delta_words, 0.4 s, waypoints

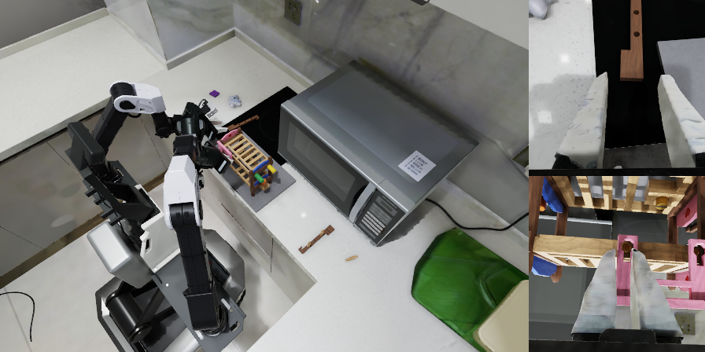R -121 837 581, 49 77 41, -66 2 75, 15. L -172 949 821, 73 50 47, 54 0 -84, 38. Camera 989, 0 85 53, 100 0 0

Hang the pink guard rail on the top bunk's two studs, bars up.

R right 2 up 1 away 1 tipaway 0 close 15 L right 0 tipaway 0 open 1
